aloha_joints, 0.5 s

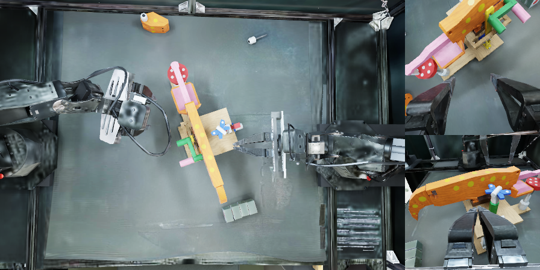R joints -11 -22 69 -22 -35 18, 21 -113 179, -4 97 -24, 100 3 -4, 0. L joints 23 -15 36 -29 34 58, 98 96 174, -4 -63 -77, -96 23 -14, 58. Camera 10 10 846, 5 -6 -100, 1 -100 6
[0.400, -0.258, 0.630, -0.505, 0.593, 1.004, 0.91, -0.195, -0.386, 1.202, -0.376, -0.619, 0.308, 0.00]

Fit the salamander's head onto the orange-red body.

[0.527, -0.073, 0.351, -0.284, 0.833, 0.942, 0.92, -0.195, -0.386, 1.202, -0.376, -0.619, 0.308, 0.00]
